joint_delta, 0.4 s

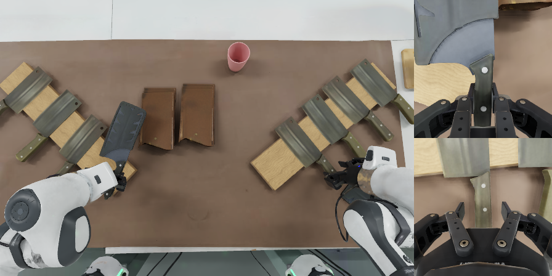R joints 11 -20 -20 -156 -4 144 -36, 417 -447 62, 13 8 -99, 54 -84 1, 64. L joints 13 -30 -34 -151 -27 132 23, 407 286 116, 13 -9 -99, -34 -94 3, 24. Camera 436 -8 860, 12 0 -99, -1 -100 0

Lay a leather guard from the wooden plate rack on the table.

R505513500515506486500499 L484419588424500479641476
